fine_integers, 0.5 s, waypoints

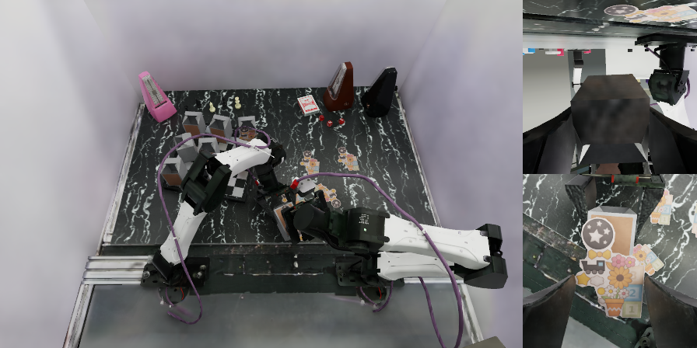R 114 -80 191, 59 42 -69, 51 -86 -9, 72. L 166 -45 96, -70 -34 -62, 43 -90 1, 62. Camera -157 -3 956, 48 3 -88, 0 -100 -3
11376,-7970,19069,-25765,-6511,-10547,7175,16646,-4490,9590,26027,5752,-12491,6214

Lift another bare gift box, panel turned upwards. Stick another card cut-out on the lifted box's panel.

14330,-5492,17275,-27227,-6274,-10132,6828,16649,-4492,9592,26023,5726,-12467,5834
